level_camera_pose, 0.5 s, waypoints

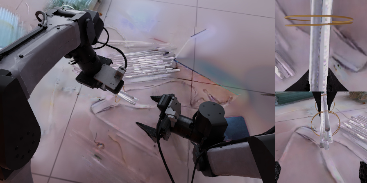R 42 518 173, -84 27 46, 49 1 87, 94. L -96 523 259, 22 97 -14, -49 -1 -87, 14. Camera 581, 2 91 42, 100 -2 0
R510630293416527546549501587094 L476631315522597486451499413014

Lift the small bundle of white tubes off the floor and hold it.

R504631299414527544546502589094 L476631315522597486451499413012
